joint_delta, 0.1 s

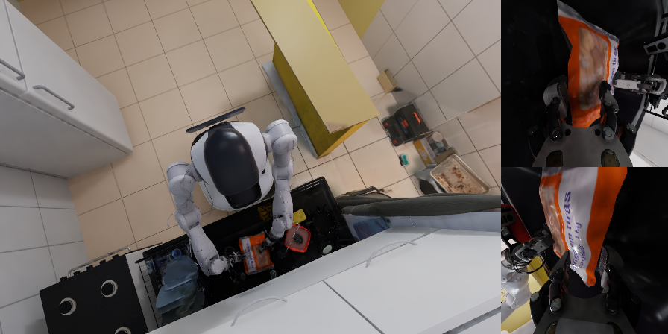R joints -52 -71 69 -49 -17 -5 69, 473 -138 49, 14 71 -69, -6 -69 -72, 54. L joints 64 -91 -66 -61 38 3 -39, 488 -21 53, 45 -62 -65, -5 -74 67, 55. Camera 273 -22 1631, -18 8 -98, 39 92 0

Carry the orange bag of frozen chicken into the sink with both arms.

R517503468525522488484496 L498494500518500489514496
